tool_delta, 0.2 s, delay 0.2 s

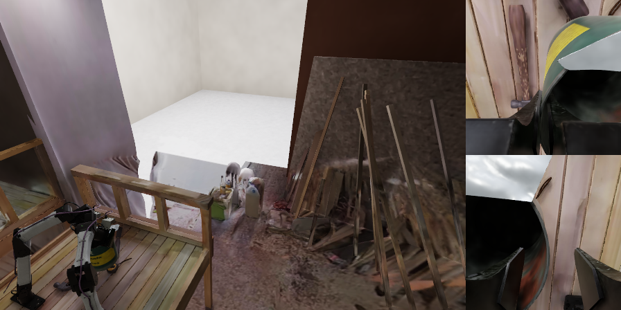R -736 1105 1001, 17 82 55, 97 -4 -24, 60. L -892 1116 1066, 12 92 38, 94 2 -35, 6. Camera 1363, 0 45 89, 100 0 0

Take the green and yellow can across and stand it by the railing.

R503494510502502503501 L503501496499502499494
